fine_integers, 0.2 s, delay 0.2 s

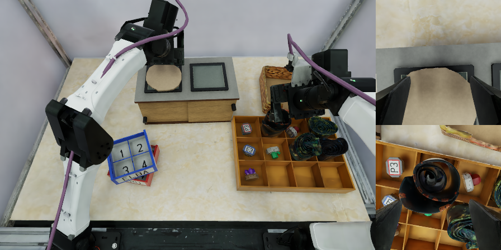R 355 -293 155, 53 10 -84, 18 -98 -1, 87. L 546 84 198, 74 0 -67, -1 -100 0, 80. Camera -5 -5 709, 50 2 -87, 0 -100 -2
35466,-29300,15476,-29470,-2634,-8641,8700,54568,8432,19840,-28722,125,-12687,8005

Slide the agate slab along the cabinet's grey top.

35840,-29300,15393,-29545,-2587,-8794,8700,55325,9390,19948,-28481,-371,-12866,7990
